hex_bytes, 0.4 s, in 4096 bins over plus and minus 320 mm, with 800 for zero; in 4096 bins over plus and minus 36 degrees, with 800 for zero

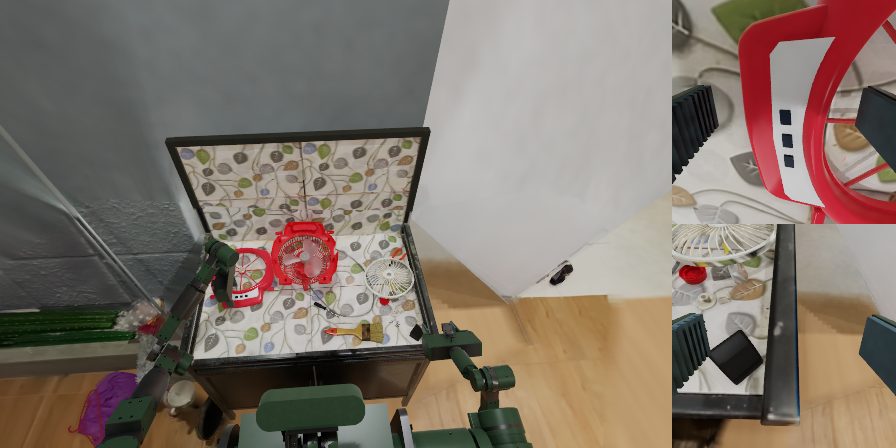R 332 1103 521, -6 61 79, 100 -2 9, 86. L -380 1160 675, -1 100 0, -8 0 100, 80. Camera 1207, 0 75 66, 100 0 0

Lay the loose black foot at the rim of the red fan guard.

80080080080080080000092A6E06417FF7FC80515A
